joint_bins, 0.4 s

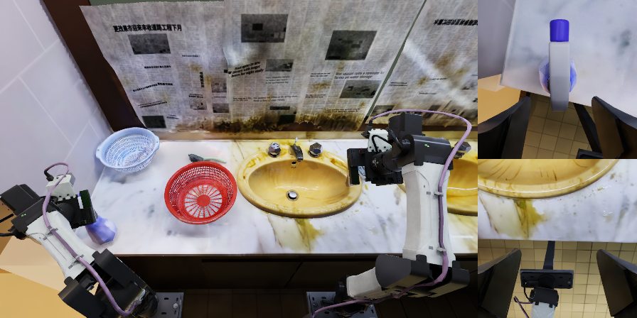R joints -11 85 110 -87 -6 -10, 276 -352 306, 48 2 -88, 2 -100 -1, 87. L joints 55 72 67 -51 26 33, 216 517 194, 64 16 -75, 25 -97 1, 70. Camera -129 30 888, 65 -1 -76, -1 -100 1

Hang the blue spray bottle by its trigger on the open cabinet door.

128 128 128 128 128 128 255 123 131 124 137 124 125 206
